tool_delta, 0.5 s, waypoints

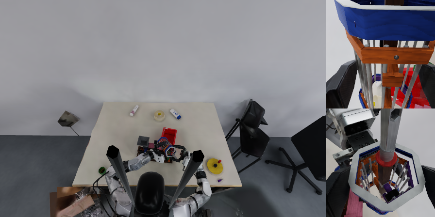R 63 809 341, -95 -22 21, 31 -74 60, 73. L 29 832 383, 83 12 54, 17 88 -45, 67. Camera 1061, 1 76 65, 100 -1 0

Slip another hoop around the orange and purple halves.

R498500501500500500459 L500500500500500500460
